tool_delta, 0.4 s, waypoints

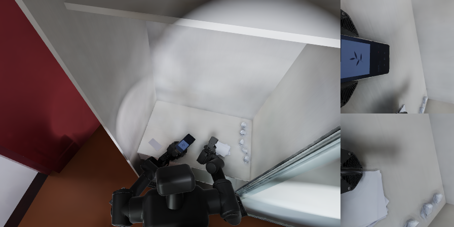R 302 1317 524, 43 71 56, 80 -1 -60, 8. L 69 1333 538, 64 42 64, 71 0 -70, 78. Camera 1345, -2 85 53, 100 2 0

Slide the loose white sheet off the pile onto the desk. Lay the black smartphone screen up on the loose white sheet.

R511484491500500500492 L517493476502500499459
